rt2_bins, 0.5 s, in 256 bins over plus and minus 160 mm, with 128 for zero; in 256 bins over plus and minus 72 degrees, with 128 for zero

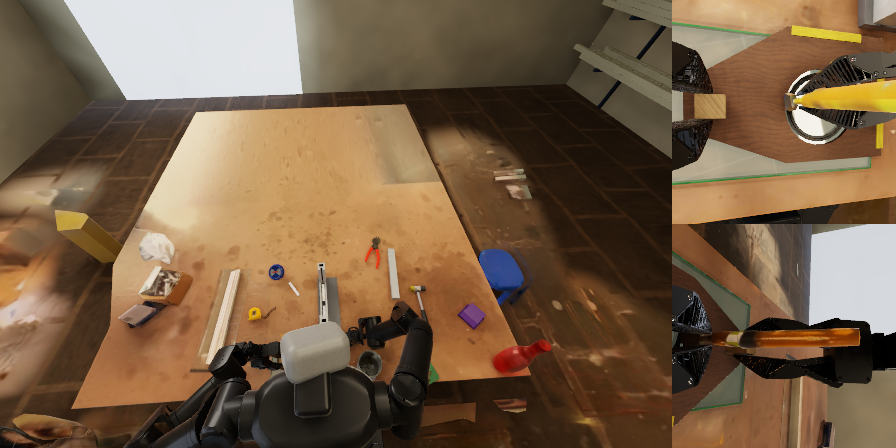R 224 93 39, -19 95 -25, 98 20 0, 9. L 215 190 24, 1 -42 -91, -100 -2 0, 20. Camera -49 -51 1307, 63 -3 -78, -6 -100 -1

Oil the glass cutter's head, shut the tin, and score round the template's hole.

0 110 122 128 128 128 141 255 128 128 128 128 128 128 232
